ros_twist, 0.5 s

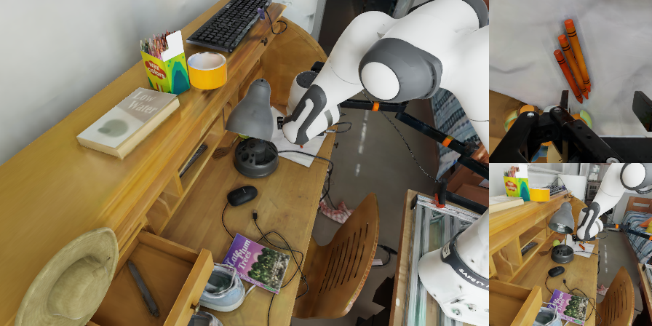R 545 -413 42, 15 -37 -92, 89 45 -4, 66. Camera 341 440 776, 30 -61 -74, -90 -44 0

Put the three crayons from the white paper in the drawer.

twist: {linear: {x: -0.008, y: -0.001, z: -0.031}, angular: {x: 0.02, y: 0.00, z: 0.00}}
gripper: {position: 0.066}
